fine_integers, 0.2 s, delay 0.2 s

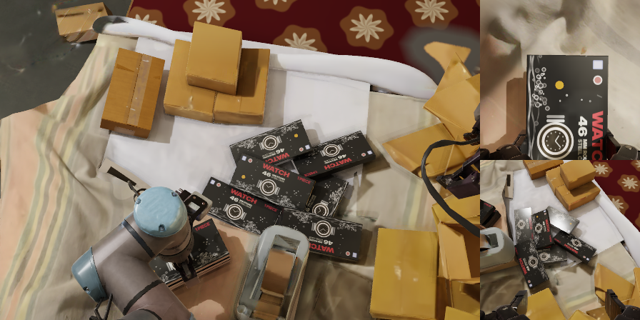R 510 -355 403, 19 33 -93, 87 -50 0, 87. L 361 102 139, 0 -1 -100, 84 54 -1, 81. Camera 119 -44 1271, 38 4 -92, 11 -99 0
51024,-35481,40342,-25145,-14582,-4902,8674,36067,10205,13947,14978,27530,-158,8104

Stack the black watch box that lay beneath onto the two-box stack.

51035,-35485,40335,-25153,-14570,-4904,8760,36137,10258,12762,14989,27549,-149,4604
